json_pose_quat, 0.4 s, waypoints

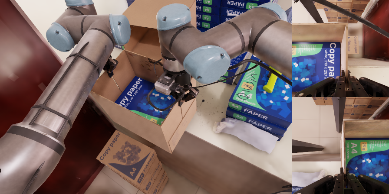R 375 -63 277, -5 6 -100, 71 70 0, 5. L 601 166 278, -5 6 -100, 71 71 1, 5. Camera 3 -3 846, 60 6 -80, -19 -96 -22
{"right": {"position": [0.375, -0.063, 0.277], "rotation": [0.035, -0.384, -0.922, -0.016], "gripper": 0.005}, "left": {"position": [0.601, 0.166, 0.278], "rotation": [0.037, -0.382, -0.923, -0.019], "gripper": 0.005}}

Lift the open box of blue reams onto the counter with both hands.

{"right": {"position": [0.425, -0.207, 0.266], "rotation": [0.006, -0.384, -0.923, -0.007], "gripper": 0.000}, "left": {"position": [0.654, 0.021, 0.267], "rotation": [0.007, -0.383, -0.924, -0.006], "gripper": 0.000}}
